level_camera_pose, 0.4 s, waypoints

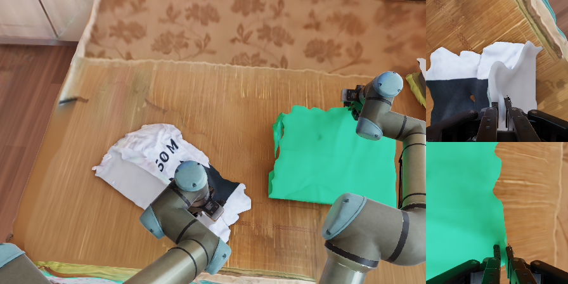R 518 1094 785, 5 91 40, 10 -41 91, 9. L -39 1090 384, 5 100 6, -64 8 -76, 10. Camera 1257, 0 86 50, 100 0 0
R630773446505591540510459591009 L490773346505600506436508424010

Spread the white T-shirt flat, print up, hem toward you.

R630766450505588547509453588000 L488770343508599510436513424000
